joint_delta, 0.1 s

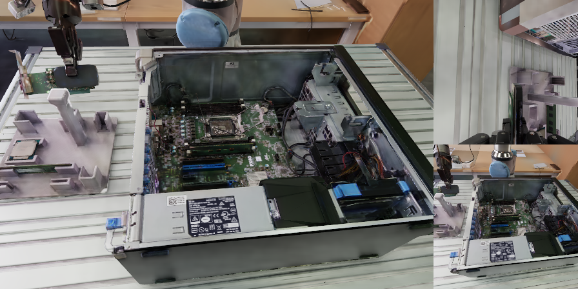R joints -21 -90 136 -113 -52 -31, 177 -370 88, 69 6 -72, 72 1 69, 14. Camera 741 -125 493, -62 13 -78, 12 99 7

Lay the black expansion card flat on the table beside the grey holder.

R449552537464548431486
